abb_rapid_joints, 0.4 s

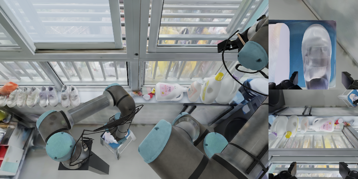R joints 44 -127 109 -95 -70 -41, 375 -414 1416, 49 -2 -87, 1 100 -2, 87. L joints 41 17 91 -199 -90 81, 349 149 389, 0 -1 -100, 77 -64 0, 88. Camera -154 15 1919, 53 1 -85, 0 -100 0
T_ROB_R: MoveAbsJ [44.1,-126.8,109.3,-94.9,-69.9,-41.3], vmax, fine, tool0;
T_ROB_R: g_MoveTo 87.2;
T_ROB_L: MoveAbsJ [40.9,17.4,91.5,-198.9,-90.1,80.7], vmax, fine, tool0;
T_ROB_L: g_MoveTo 87.5;

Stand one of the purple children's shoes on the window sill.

T_ROB_L: MoveAbsJ [41.1,22.0,84.9,-196.7,-90.1,80.9], vmax, fine, tool0;
